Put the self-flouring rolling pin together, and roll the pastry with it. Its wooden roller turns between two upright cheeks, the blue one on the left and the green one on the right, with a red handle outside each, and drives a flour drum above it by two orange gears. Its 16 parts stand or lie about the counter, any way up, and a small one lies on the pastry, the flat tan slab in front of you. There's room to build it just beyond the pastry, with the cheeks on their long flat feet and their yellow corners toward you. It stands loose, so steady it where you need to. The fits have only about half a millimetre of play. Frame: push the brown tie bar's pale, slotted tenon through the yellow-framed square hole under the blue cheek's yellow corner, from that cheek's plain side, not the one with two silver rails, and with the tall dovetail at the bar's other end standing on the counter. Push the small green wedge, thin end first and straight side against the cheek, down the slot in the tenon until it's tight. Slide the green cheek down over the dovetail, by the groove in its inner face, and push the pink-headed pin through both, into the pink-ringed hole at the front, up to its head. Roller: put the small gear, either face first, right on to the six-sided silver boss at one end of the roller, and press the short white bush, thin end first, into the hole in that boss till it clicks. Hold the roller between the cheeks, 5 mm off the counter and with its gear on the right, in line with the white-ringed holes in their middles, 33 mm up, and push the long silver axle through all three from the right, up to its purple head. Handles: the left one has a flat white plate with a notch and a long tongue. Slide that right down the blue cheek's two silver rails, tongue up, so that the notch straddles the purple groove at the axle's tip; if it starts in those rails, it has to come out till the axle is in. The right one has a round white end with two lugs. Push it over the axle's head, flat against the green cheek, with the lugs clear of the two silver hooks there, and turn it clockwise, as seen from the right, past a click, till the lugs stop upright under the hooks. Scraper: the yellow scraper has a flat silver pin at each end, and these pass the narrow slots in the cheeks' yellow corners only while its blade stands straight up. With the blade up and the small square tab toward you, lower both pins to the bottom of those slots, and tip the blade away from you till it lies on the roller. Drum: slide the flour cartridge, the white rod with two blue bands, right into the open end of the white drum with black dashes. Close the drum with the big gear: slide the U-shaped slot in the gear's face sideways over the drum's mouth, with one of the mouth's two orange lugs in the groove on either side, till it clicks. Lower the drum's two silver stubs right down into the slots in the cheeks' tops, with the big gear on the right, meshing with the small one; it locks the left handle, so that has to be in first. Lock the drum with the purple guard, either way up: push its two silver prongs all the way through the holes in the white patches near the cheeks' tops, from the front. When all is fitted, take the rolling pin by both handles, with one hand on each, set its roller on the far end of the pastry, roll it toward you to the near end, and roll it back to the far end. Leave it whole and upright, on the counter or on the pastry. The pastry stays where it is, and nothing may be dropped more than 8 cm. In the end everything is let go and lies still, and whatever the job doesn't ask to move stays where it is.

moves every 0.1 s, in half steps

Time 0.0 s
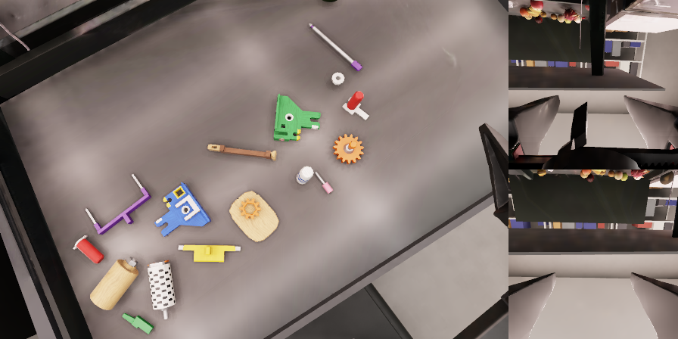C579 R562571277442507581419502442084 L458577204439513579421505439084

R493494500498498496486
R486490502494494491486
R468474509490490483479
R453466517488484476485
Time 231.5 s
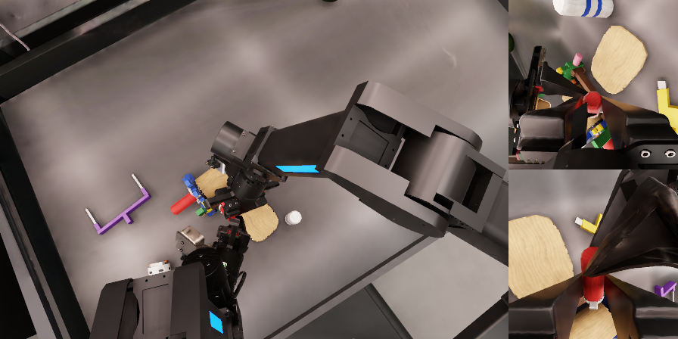C579 R488673257463581454420447471023 L491671253516571569477570433025

L500500500500500500532
L500500500500500500525
L499498502500500500505
hold
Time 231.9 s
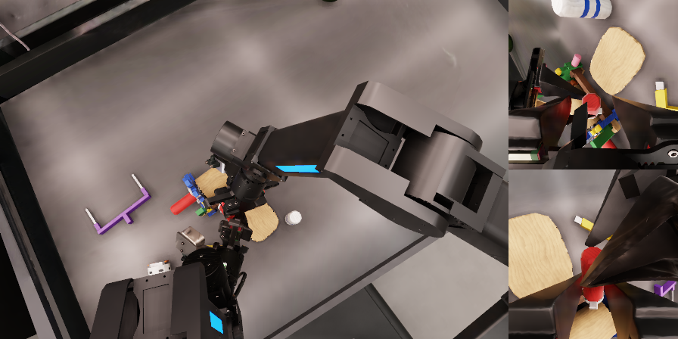C579 R487673257463581455420447471023 L491671253516571568478570432053

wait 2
L498492496
L497488488
L491476476
L487466468
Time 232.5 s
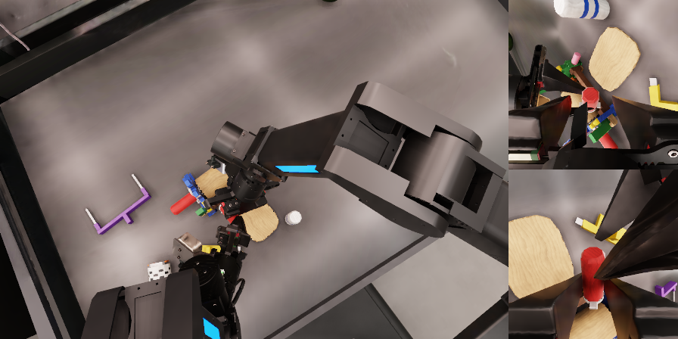C579 R488673257463581454420448471023 L490668249516572568478570432053

L473454465
L466450462
L457460468501510506493
L459472472497516510493
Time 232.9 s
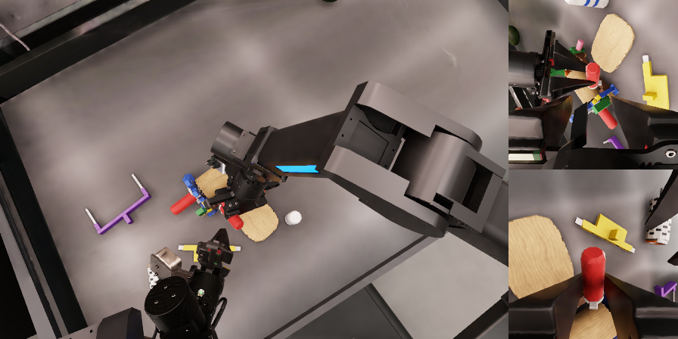C579 R488673256463581454420447471023 L482659244515571569476570433048

L460498490497534525493
L466518505495548534500
R499482512508494506490 L470534517494564542495
R499464522513488512490 L472540524494574548500
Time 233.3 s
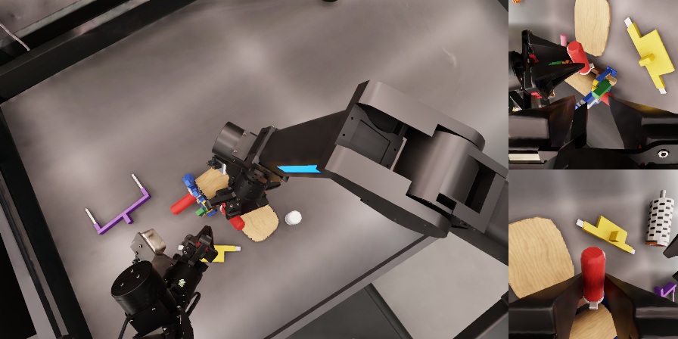C579 R488672257463581454421447469023 L473661248517576563442560445041

R496426542531476523490 L475538524496580546500
R497398558543468532490 L478538516495582544500
R505390564554458535490 L477528515498584540500
R516396566560452537490 L478522513500584537500
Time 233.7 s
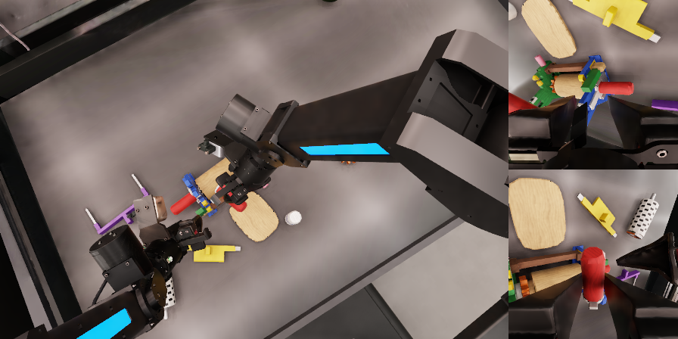C579 R489653266456583467442445440023 L466666255523582553408536483040

R524432565565450533490 L479514512501586533500
R522462568569448531490 L482508511503586530500
R523494569573448526490 L485500507505588526500
R521506573577448524490 L485496504508588523500
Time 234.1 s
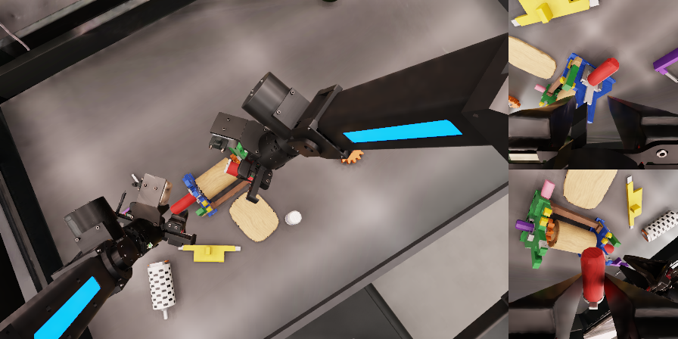C579 R495648277448584485475469408023 L459666260529586542407514535040

R521506575580448519490 L487492500509586519500
R521500575581448518490 L490488497509584514500
R523502574582450511490 L499508494508568509500
R523506574581452508490 L504528491506552502500
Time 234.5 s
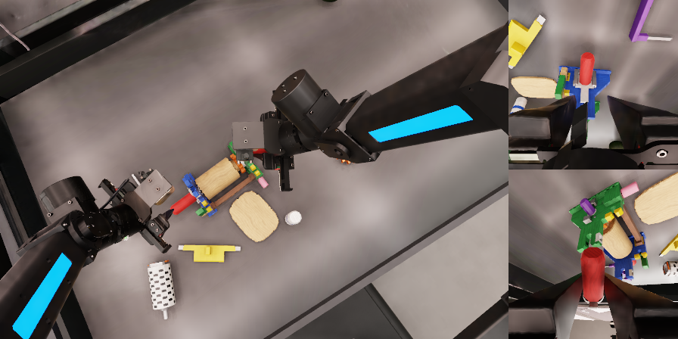C579 R501651289442581508508515402023 L453665263535588534432499573040

R525540571580456502490 L511554486502530497500
R526568569580460497490 L514564488500514493500
R533592559576464491490 L514554491500504493500
R532600554572466491490 L514538495500502493500
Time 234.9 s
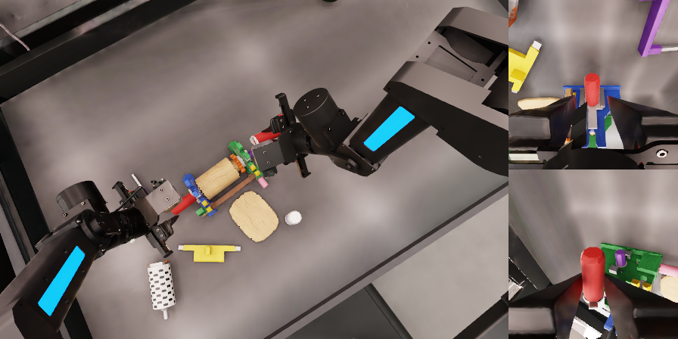C579 R507667300439574528533556424023 L454675261537588530439499579040

R527590537558474493490 L510518500502502494500
R518576523544482495490 L510508497500502493500
R494546505526490499490 L511502496500500493500
R480526493512496501490 L511502496500500493500
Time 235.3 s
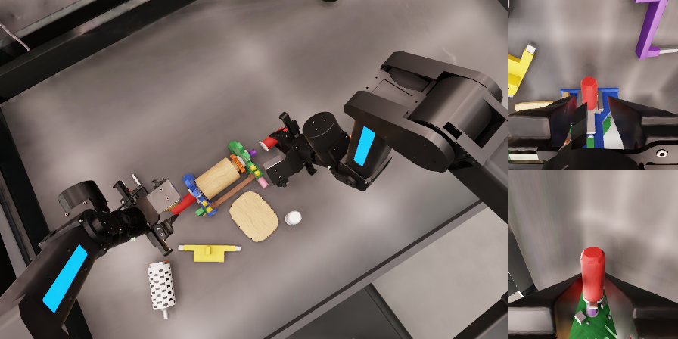C579 R510682302439569538543570442023 L454677261537588531440498580040

R474506491 L512504494499500492500
R480500490 L512502497499500492500
R491498498 L511502496
L506502495
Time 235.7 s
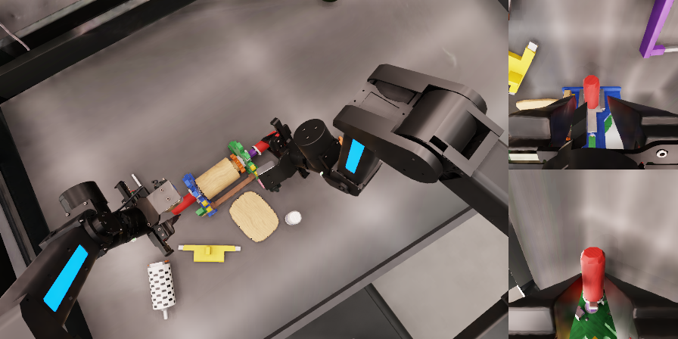C579 R507682300438568538544571445023 L455677261539587531440499580040

L504502498
hold
hold
hold
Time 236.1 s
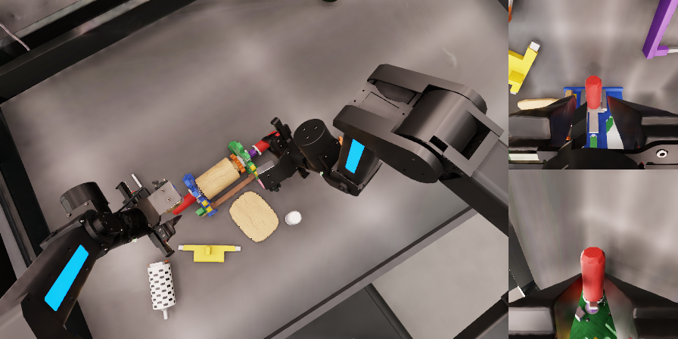C579 R507682300438568539543571444023 L455677261540586530440500580040

hold
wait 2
L504506501
L509514504499500502500
L513524510
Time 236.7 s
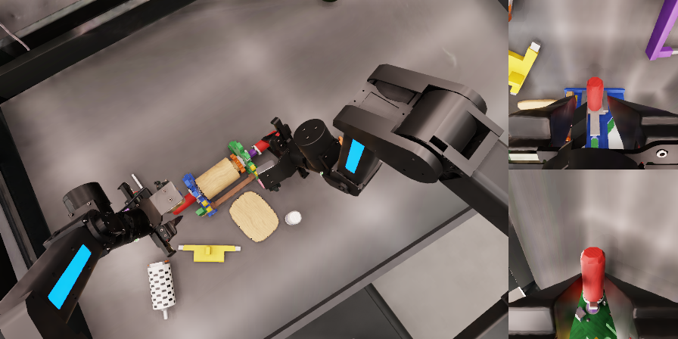C579 R507682301438568539543571444023 L456679261540586530440501580040

L515530513
L510528513
L507524510
L504516508
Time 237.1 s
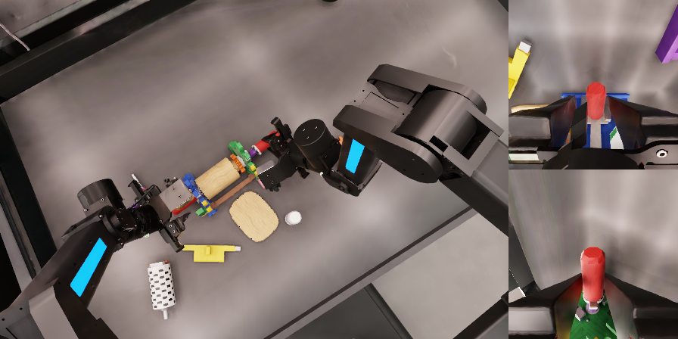C579 R507682301438568539543571444023 L459683263541586530440501580040

L502512507
L499506504
L499504502
L497502500
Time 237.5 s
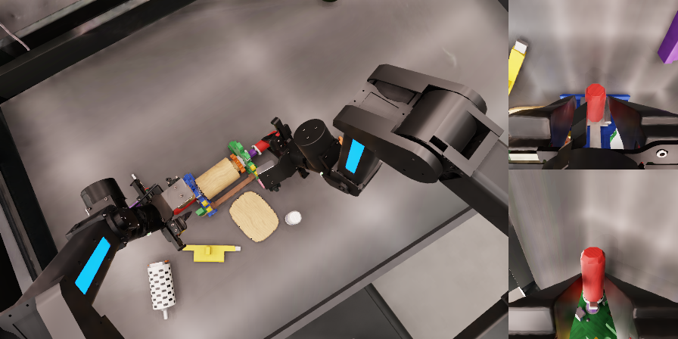C579 R507682301438568539543571444023 L459684263541586530440501580040

hold
hold
hold
hold
hold
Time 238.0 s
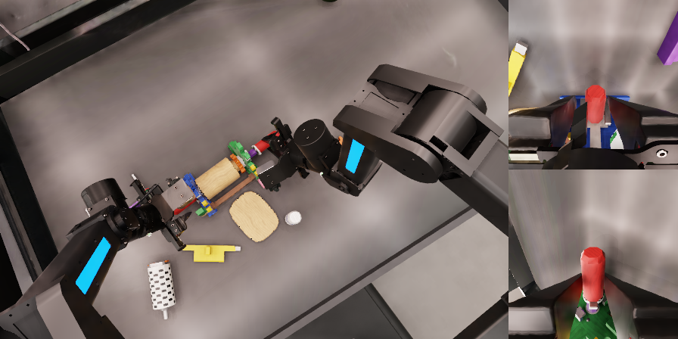C579 R507682301438568539543571444023 L459685263540587530440500580040

L499500502499500502460
L499500502500500500460
L499500502500500500476
L502500501500500500478
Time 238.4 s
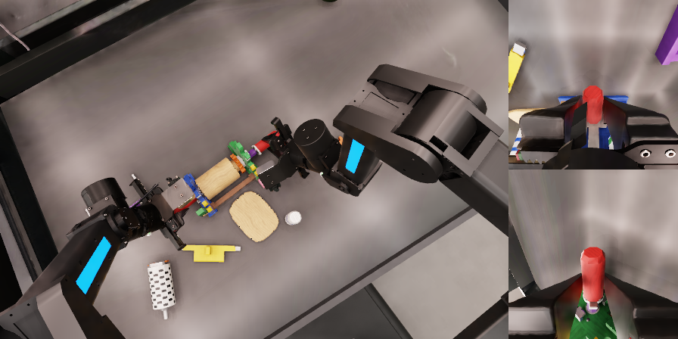C579 R507682301438568539543571444023 L459685263539587530440500580022

L500500500500500500478
L500500500500500500478
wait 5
R500500500499502502490
R497500498
R494500495
R492500494
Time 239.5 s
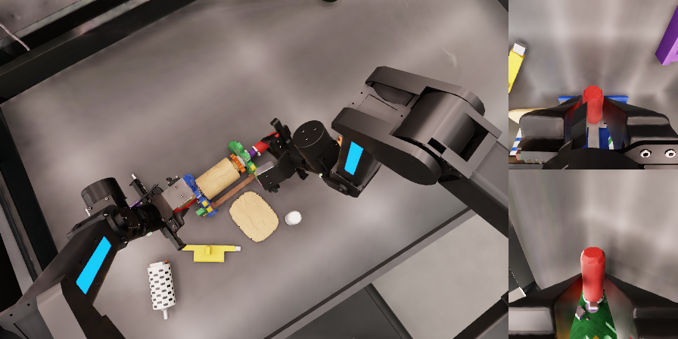C579 R506682300438568539542571443023 L459685263539587530440500580022

R492500497
R492500497
R494500495
R492500494
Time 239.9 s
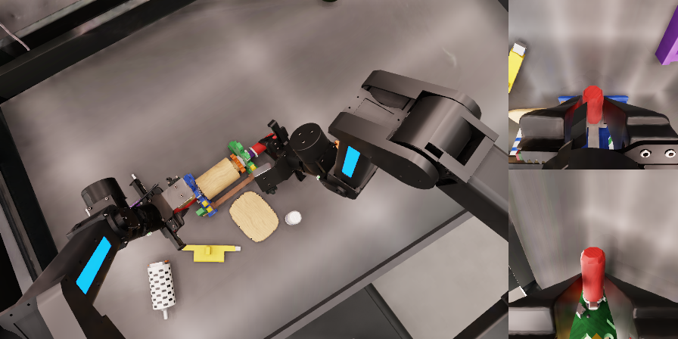C579 R505682299438568539542571443023 L459685263539587530440500580022

R492500494
R492500494
R495502496
R497502498
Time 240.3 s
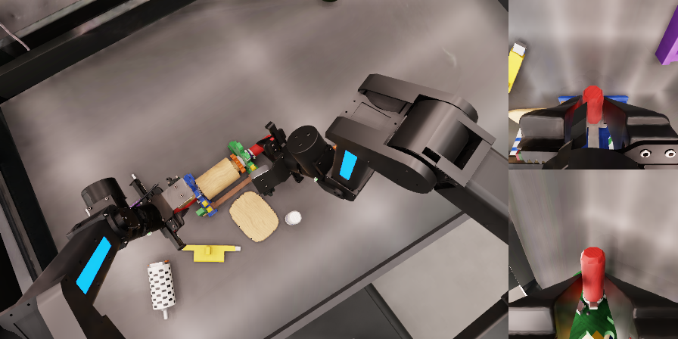C579 R503682298437568539542571443023 L459685263539587530440500580022

hold
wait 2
R497502498
R494500495
R490500493
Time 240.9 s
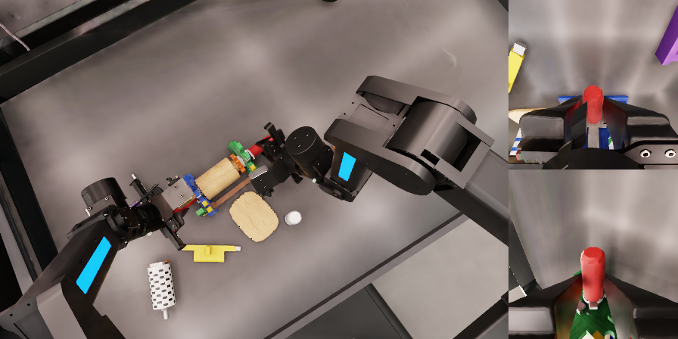C579 R503682298438568540541571443023 L459685263539587530440500580022

R487500490
R486500489
R487500488
R490500490
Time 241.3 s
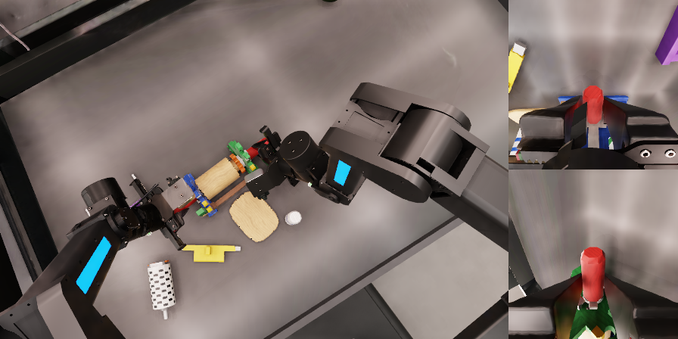C579 R501682296438568540541571443023 L459685263539587530440500580022

R492502491
R492502494
R495500494
R495500494
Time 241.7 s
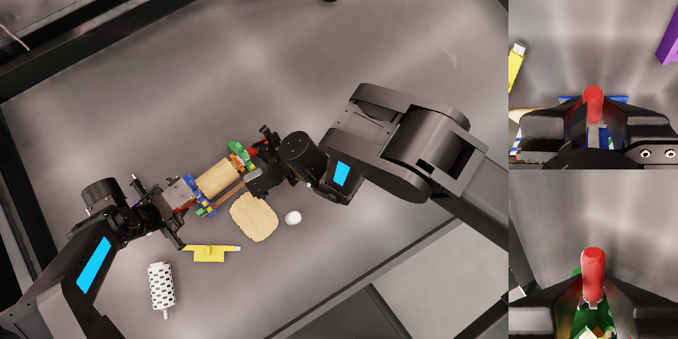C579 R501682297439568541541571443023 L459685263539587530440500580022

R495502494
R495500494
R495500494
R495502494
R495500494
R495500494
R498502493
R498502493
R495500494
R498500493
R496502495489496494490
R496502495481496489490
R496502495468496479490
R500504493459496472490
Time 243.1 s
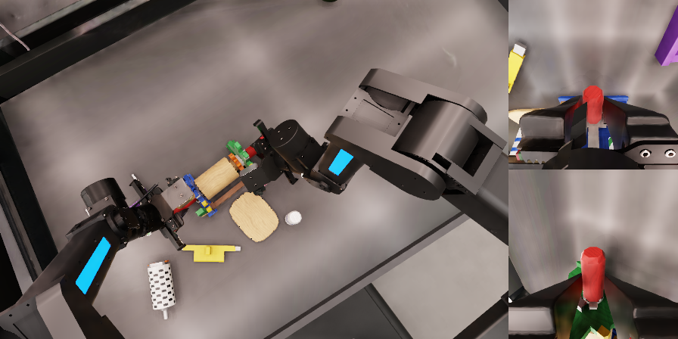C579 R500682297446579531548558435023 L458685263539587530439500580022

R502506491454496468490
R504504491454498468490
R506504489454498468490
R506504489455498470490
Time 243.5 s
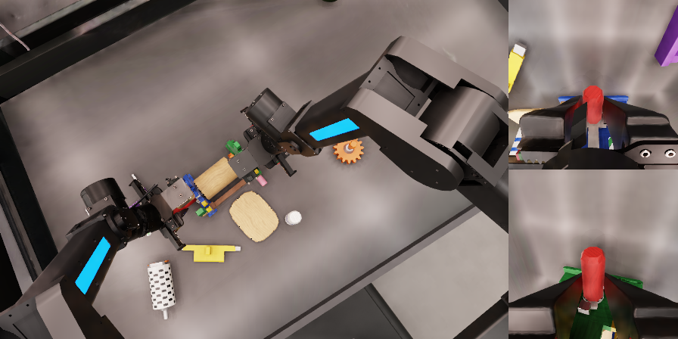C579 R500682297463592509557530424023 L458685263539587530439500579022

R506504489456498472490
R507504490456498472490
R507502490465498479490
R508500489472500487490
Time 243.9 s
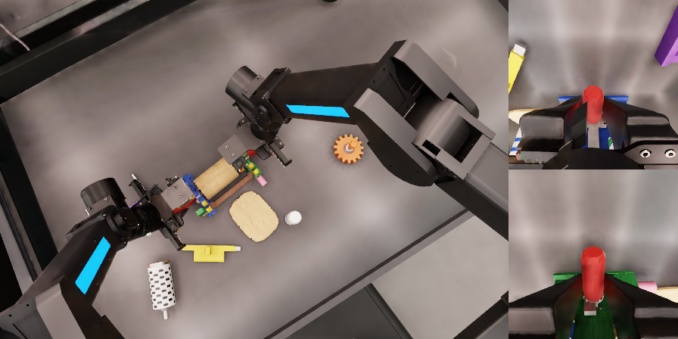C579 R500682297482597485560498420023 L458685263539587530439500579022

R507500490482500494490
R504502491488500499490
R503504492492500501490
R503504492493500502490
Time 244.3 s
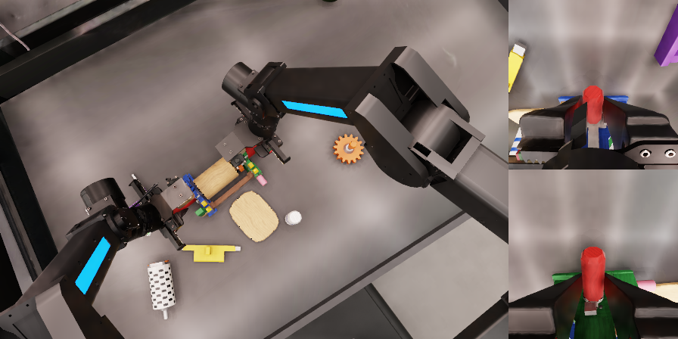C579 R500682297485597482560495420023 L458685263539587530439500579022

R503504492493500502490
R503504492493500502490
R503504492493500502490
R503502492
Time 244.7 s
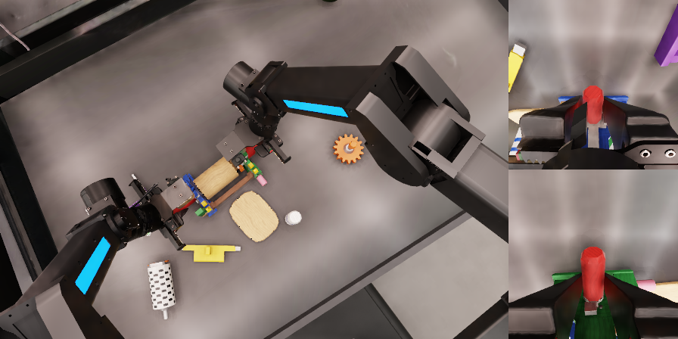C579 R500682297483597480560494420023 L458685263539587530439500579022

R503502492
R503502492
R503502492
R502502494
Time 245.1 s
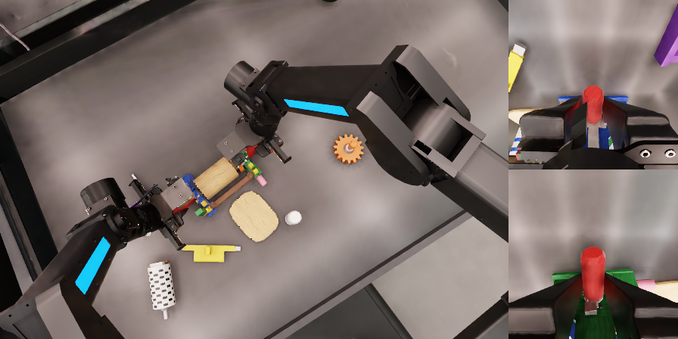C579 R500682297483596480560494420023 L458685263539587530439500579022

R504502495
R504502495
R502502497
R502502497
R502502497
R502502497
R502502497
R502502497
R501502496
R501502498
R501502498
R502504497
R500504497
hold
R500502497
R498502499
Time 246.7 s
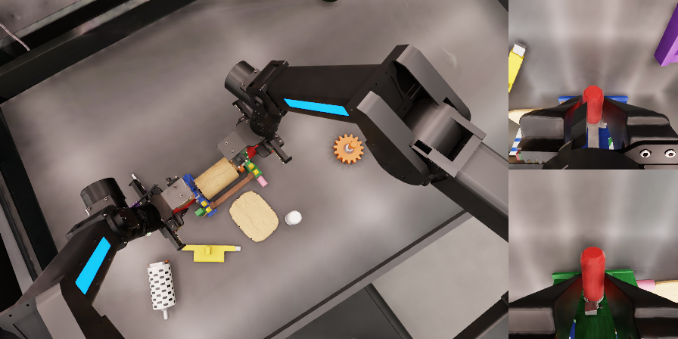C579 R500682296483596479560493420023 L458685263539587530439500580022

R498500499500500500532 L502500501500500500532
R498502499500500500532 L502500501500500500532
R500504510506500499524 L497500500500498500525
R511508533515502496506 L480502493498496503505
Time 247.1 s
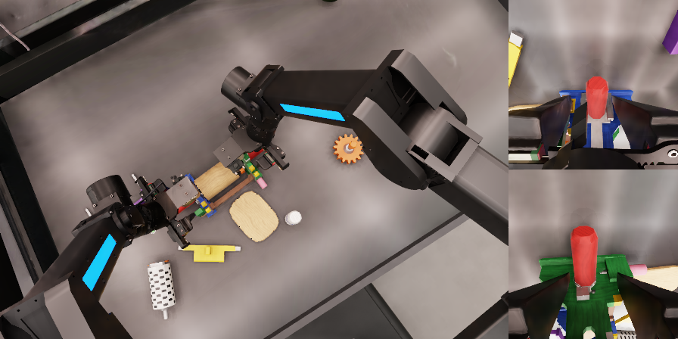C579 R498681291481594471562489422053 L461684264541586530441500581053

R514510538516502495500 L480502493498496503500
R513508537518502493500 L488502496
R509506524511500496500 L494502498
R505494516507500498500 L491494496
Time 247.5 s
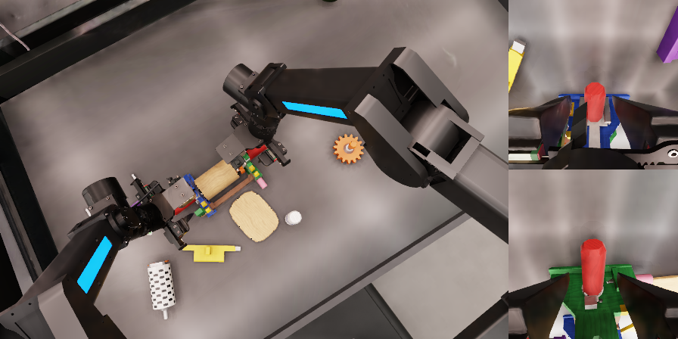C579 R500682295482596477561492421054 L459685263540587530440500580053

R506486512 L488486493
R507460520506500499500 L481468489
R501428538509502504500 L477452488500502503500
R496390569518506509500 L483446475500516510488
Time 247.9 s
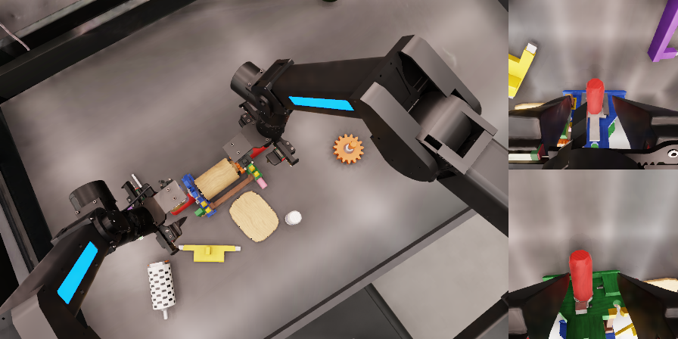C579 R504679296485596477559490420054 L456679261539588529441500581050

R497370588526508512500 L494446461497528518488
R514362595530512513500 L511468441493550527482
R525358598533514512500 L518486429491564533487
R537354595536516512500 L523520425489572532494
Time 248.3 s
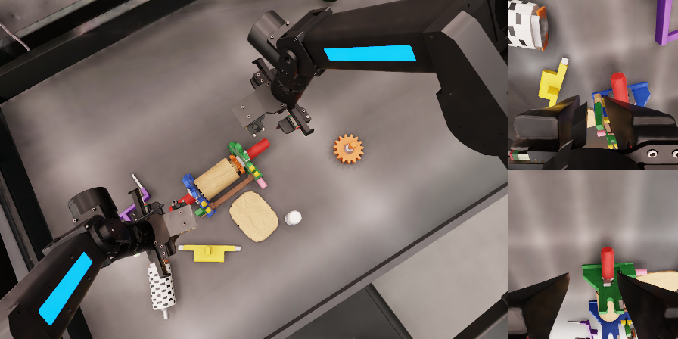C579 R511658310480598493552505414054 L458674249530594514469496595030

R545354588536516512500 L518540429489570529500
R556356576537518510500 L508542449492554521500
R565356567537518510500 L506540462492538514500
R574358557538520509500 L501522481497520508500
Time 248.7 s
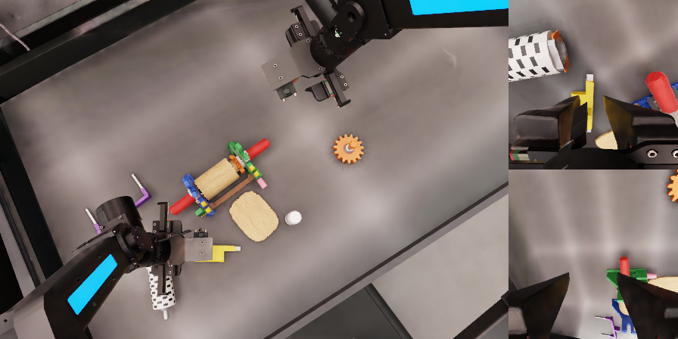C579 R522638320477597511542520412054 L460680241521598501498499600030

R582360548541520508500 L502508491498508503500
R583372536540520507500
R581380528537520507500
R560404520531516505500 L502502497
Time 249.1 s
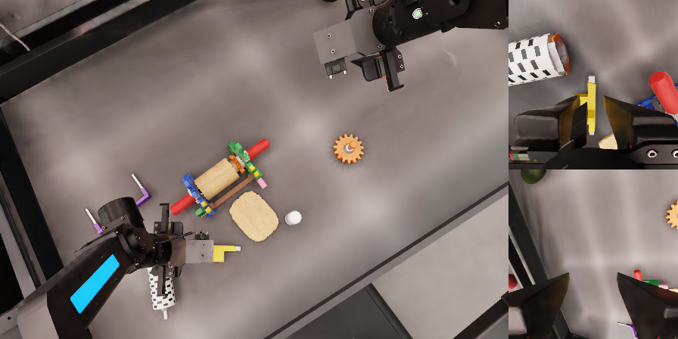C579 R540619324478592532530538412054 L460681240520598500501500600030

R541424515526512505500 L502502497
R516448512516506505500 L504502495
R504458515512502504500 L502500497
R497464515510500503500
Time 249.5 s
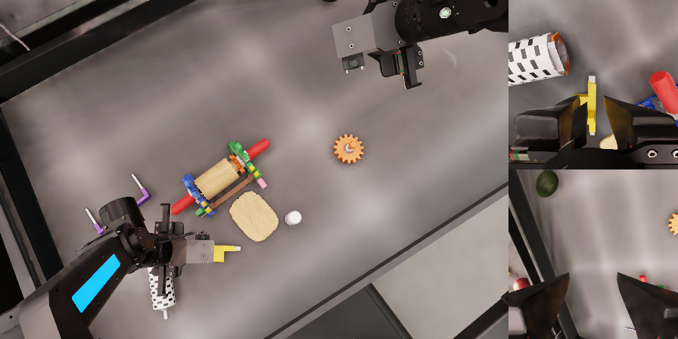C579 R546614324479590539526544414054 L460682240520598500502500600030

R495464514509500504500
R495464514511500506500
R496466512509500504500
R496474509508500503500
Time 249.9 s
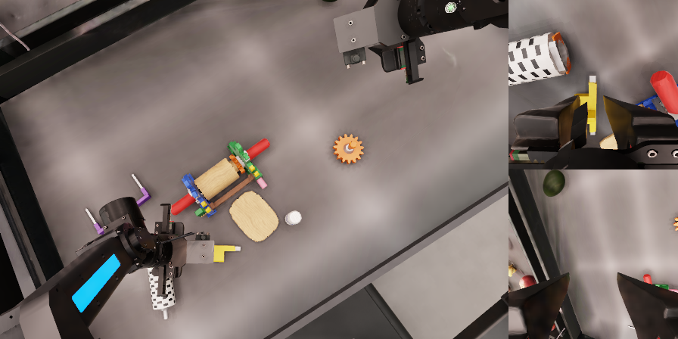C579 R545611325478588542525547415054 L460682240520598499502500600030

R499486504
R499492504
R499494502
hold
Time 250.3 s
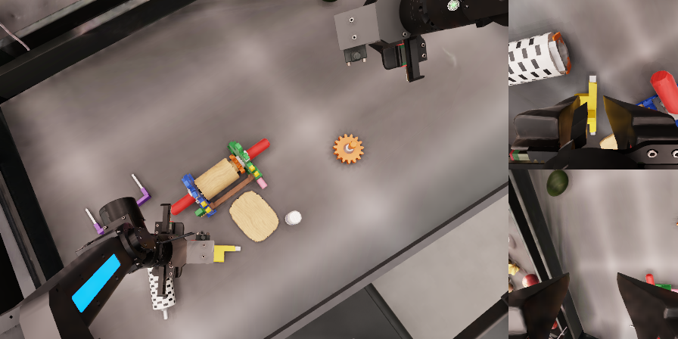C579 R545610326478587543525548416054 L460682240520598499502500600030

hold
hold
hold
L501506498
L501514498
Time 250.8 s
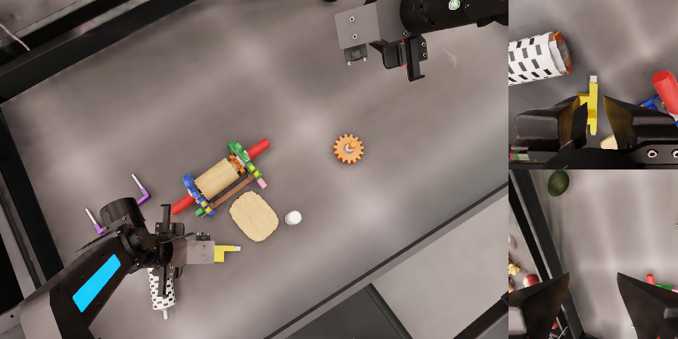C579 R545610326478587543525548416054 L460682239520598499502501600030

L504526501501498498500
L504532505
L505530506
L507524508
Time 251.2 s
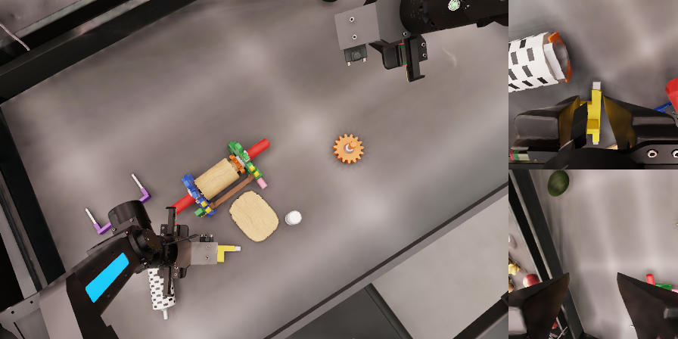C579 R545610326478587543525548416054 L461688239520598498502501600030

L504516508
L502510507
L501504508
L501500508
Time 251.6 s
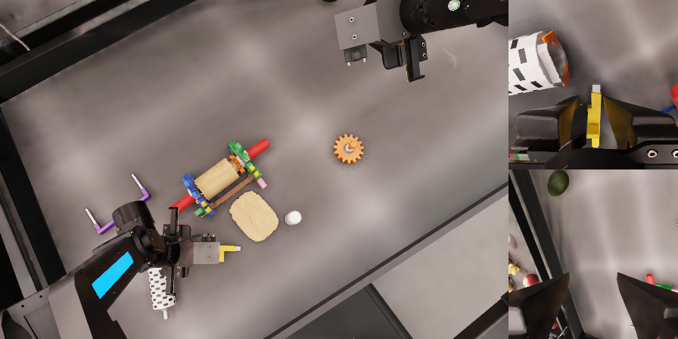C579 R545610326478587543525548416054 L462690239520598498502501600030

L500500507
L501500506
L501500506
L499500504
hold
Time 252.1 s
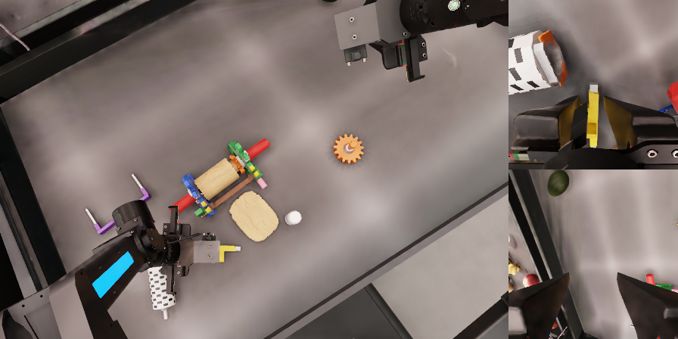C579 R545610326478587543525548416054 L462690239521598500501500600030

hold
hold
L500500500500500500470
L500500500500500500470
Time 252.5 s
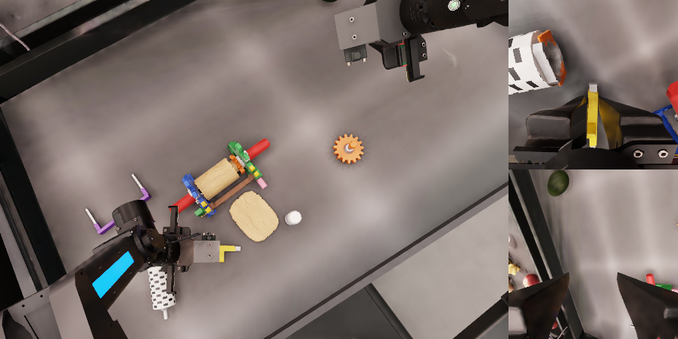C579 R545610326478587543525548416054 L462690240521598500501500600014

L500500500500500500486
L500500500500500500489
L500500500500500500490
L500500500500500500490
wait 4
R487508498497508508494 L500492500
R473514493493516517494 L500484500
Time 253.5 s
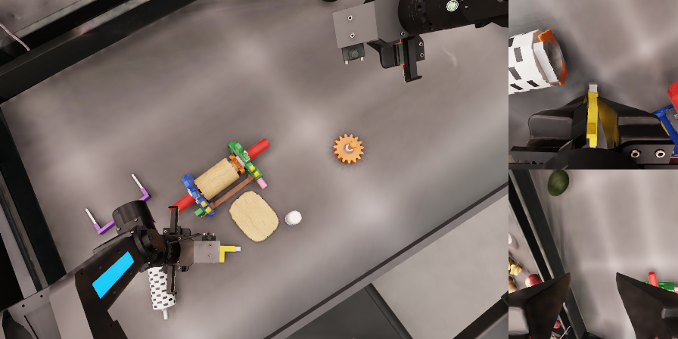C579 R544610326476587544521548415050 L462690239521598499501500600011

R451532482482534531489 L500466503502496501490
R435544474474546543492 L500452510503490502490
R423552466466556549490 L506452519505472504490
R419554462462562551493 L514458525508456503490
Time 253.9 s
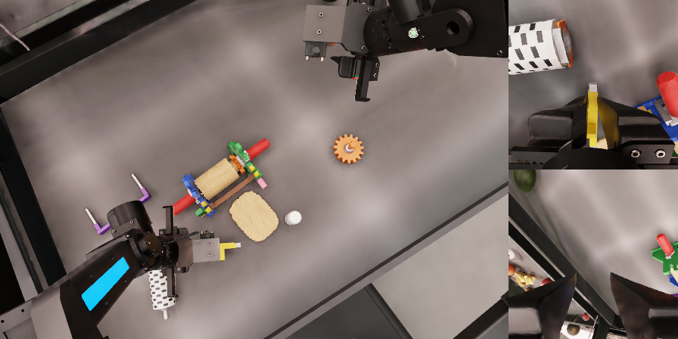C579 R532618320467586538484534407037 L463682240519598503489499599012

R419554458456566552489 L525464533512436501490
R422554455453566550492 L528468540516422499490
R424552451450566548500 L530466544518414496490
R428550447447564545500 L530462544519412491490
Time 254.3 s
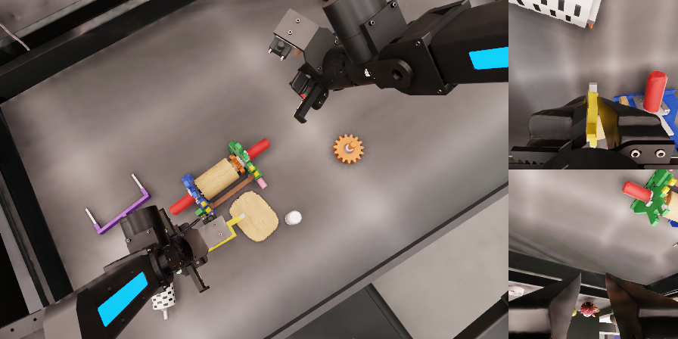C579 R517629311455585528442497419028 L469677243516597517445494583012

R433548443445564541500 L530460544522414484490
R435550440442564539500 L531460543524414481490
R440550436439562535500 L532472541523416475490
R444548434437560531500 L534482542526418472490
